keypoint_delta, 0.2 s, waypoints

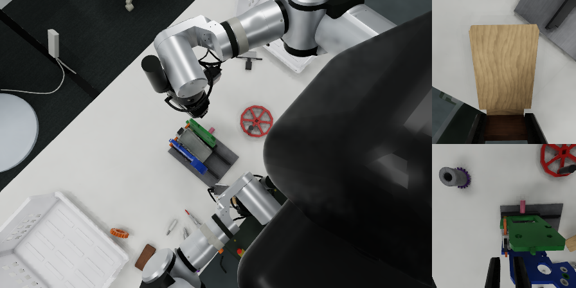R -77 694 247, -1 100 1, 77 1 -64, 17. L 101 869 -10, 2 100 -2, 11 1 99, 44. Camera 932, 0 98 19, 100 0 0

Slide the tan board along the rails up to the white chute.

R501500500502501498495501504 L501505508500500453503501541
